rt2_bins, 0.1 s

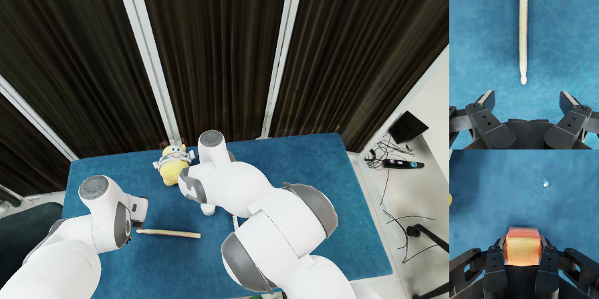R 523 14 35, 0 1 -100, 18 -98 -1, 39. L 348 293 134, 0 0 -100, -99 15 0, 85. Camera 66 -2 1110, 49 -3 -87, -7 -100 -1

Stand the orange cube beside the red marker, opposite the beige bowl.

0 124 128 145 128 128 127 254 128 128 128 128 128 128 0
